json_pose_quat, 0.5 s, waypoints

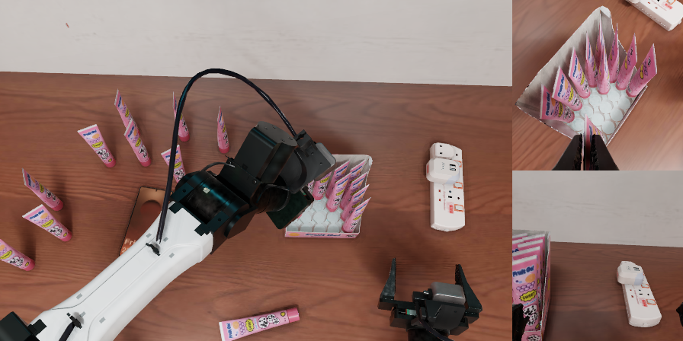R 242 -267 196, 99 -12 -6, -11 -98 15, 96. L 367 -63 235, 42 -53 -73, -80 -59 -3, 5. Camera 75 -4 878, 44 2 -90, 4 -100 0
{"right": {"position": [0.242, -0.267, 0.196], "rotation": [0.093, 0.729, 0.011, 0.678], "gripper": 0.096}, "left": {"position": [0.367, -0.063, 0.235], "rotation": [0.151, 0.829, -0.424, 0.332], "gripper": 0.005}}

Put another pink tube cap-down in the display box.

{"right": {"rotation": [0.093, 0.728, 0.011, 0.679]}, "left": {"position": [0.406, -0.093, 0.230], "rotation": [0.165, 0.807, -0.460, 0.331], "gripper": 0.000}}
